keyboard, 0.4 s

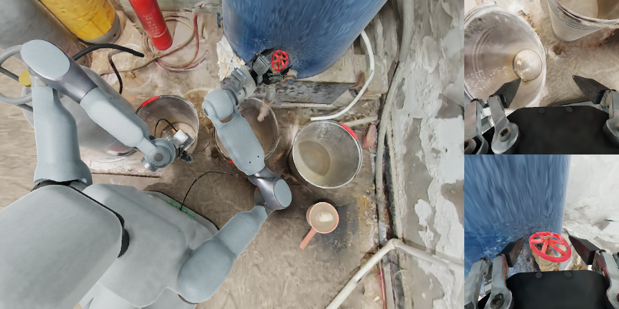R 175 676 472, 75 14 65, 66 0 -75, 89. L -220 956 207, 3 96 26, 72 16 -67, 101. Camera 1325, 0 98 18, 100 0 0

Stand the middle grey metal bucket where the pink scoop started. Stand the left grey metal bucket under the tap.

R> a14 r14 s14 q3
